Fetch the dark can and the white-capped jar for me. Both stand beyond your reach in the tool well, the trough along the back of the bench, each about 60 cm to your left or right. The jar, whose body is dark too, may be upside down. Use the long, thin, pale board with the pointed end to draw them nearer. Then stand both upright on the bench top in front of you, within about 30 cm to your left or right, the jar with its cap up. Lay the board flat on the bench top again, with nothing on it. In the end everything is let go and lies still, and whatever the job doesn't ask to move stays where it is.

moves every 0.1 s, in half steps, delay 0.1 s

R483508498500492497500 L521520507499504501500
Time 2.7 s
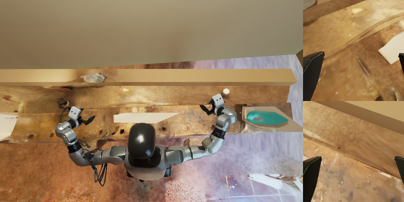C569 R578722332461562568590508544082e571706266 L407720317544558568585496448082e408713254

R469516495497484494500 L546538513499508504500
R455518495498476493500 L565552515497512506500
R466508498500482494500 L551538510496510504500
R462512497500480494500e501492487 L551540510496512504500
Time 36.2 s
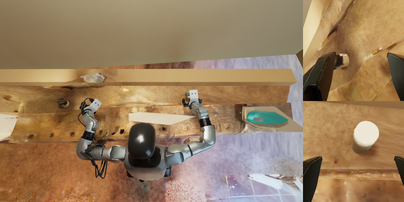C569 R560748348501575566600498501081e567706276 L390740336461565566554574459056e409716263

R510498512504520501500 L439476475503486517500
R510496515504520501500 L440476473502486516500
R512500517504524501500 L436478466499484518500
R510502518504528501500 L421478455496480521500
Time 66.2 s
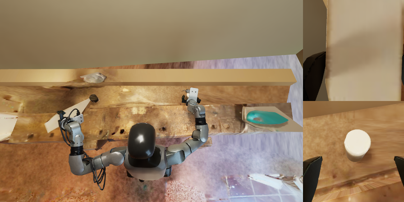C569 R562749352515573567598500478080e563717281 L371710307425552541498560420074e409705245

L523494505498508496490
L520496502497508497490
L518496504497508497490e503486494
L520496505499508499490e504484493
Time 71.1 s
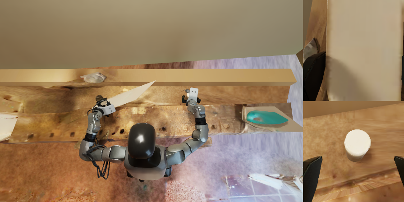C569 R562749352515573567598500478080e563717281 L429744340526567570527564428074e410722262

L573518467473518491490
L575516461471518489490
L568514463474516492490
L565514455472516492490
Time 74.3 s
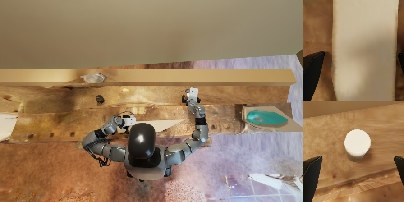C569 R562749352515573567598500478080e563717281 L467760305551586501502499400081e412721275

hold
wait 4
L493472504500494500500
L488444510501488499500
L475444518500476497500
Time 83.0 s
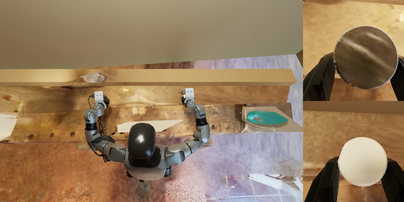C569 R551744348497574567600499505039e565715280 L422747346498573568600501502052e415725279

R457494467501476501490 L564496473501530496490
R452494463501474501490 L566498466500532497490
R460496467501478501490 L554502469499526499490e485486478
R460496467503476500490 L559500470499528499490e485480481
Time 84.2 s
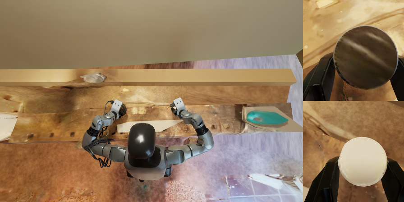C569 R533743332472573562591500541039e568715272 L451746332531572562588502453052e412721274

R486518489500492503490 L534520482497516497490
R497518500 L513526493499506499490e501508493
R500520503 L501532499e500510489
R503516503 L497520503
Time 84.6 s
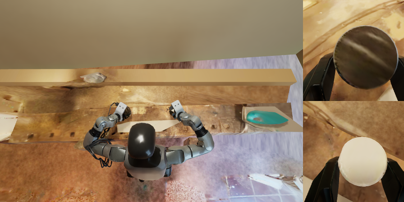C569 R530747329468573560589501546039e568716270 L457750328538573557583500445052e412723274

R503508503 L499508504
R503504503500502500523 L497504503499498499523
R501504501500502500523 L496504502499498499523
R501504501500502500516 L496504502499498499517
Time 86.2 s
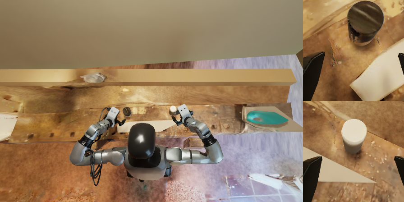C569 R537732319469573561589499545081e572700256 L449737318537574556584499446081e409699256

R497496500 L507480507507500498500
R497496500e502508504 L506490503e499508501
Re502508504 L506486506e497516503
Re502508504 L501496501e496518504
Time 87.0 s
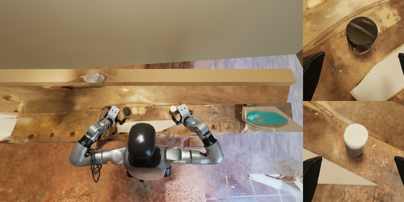C569 R536732319469573561589501545081e571699256 L450735318538572558583500445081e409697256

Re502508504 Le496518504
Re502508504 Le497518506
Re502510504 Le496518504
Re502510504 Le496518504
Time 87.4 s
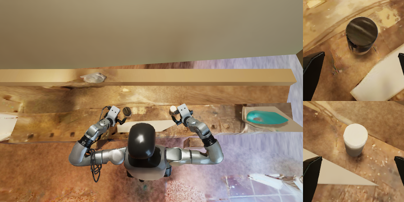C569 R536732319469573561589500545081e571699256 L450735318538572558583500445081e409696256

Re502510504 Le496518504
Re502510504 Le497518506
Re502510504 Le497518506
Re502510504 Le497518506
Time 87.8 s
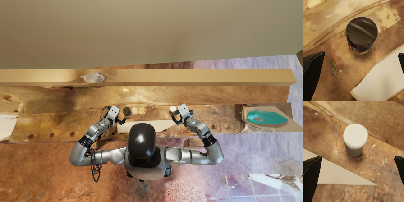C569 R536732319469573561589501545081e571699256 L450735318538572558583500445081e409696256

Re502510504 Le497518506
Re502510504 Le497518506
Re502510504 Le497518506
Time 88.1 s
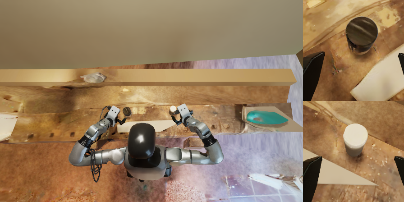C569 R536732319469573561589500545081e571699256 L450735318538572558583500445081e409696256

done
